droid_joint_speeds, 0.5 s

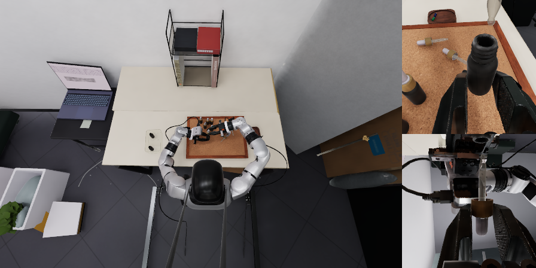R joints -90 -56 85 23 -99 5 -69, 304 -7 210, -14 93 -35, -99 -15 1, 19. L joints -53 36 -34 22 -30 11 -72, 304 -1 107, -7 -93 -37, -100 8 1, 22. Camera -28 23 1045, 36 2 -93, 1 -100 -1

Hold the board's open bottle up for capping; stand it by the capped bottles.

[0.02, 0.03, 0.03, 0.01, -0.07, 0.07, 0.03, 1.00, 0.00, 0.00, 0.00, 0.00, 0.00, 0.00, 0.00, 1.00]
